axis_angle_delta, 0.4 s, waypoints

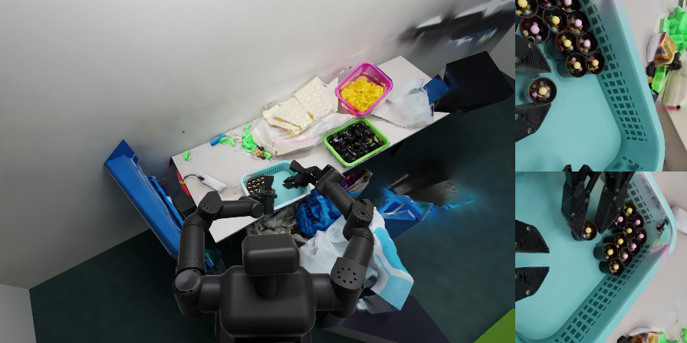R 612 -124 71, 20 59 -79, 95 -31 0, 17. L 584 -25 35, 67 -4 -74, -6 -100 0, 36. Camera -103 25 1388, 51 0 -86, 1 -100 0

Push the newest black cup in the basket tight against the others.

right position: 0.0 0.0 0.0; rotation: -0.90 0.11 0.41 0.1; gripper: 1.6
left position: -0.9 0.2 6.8; rotation: -0.05 0.20 0.98 1.0; gripper: 3.8
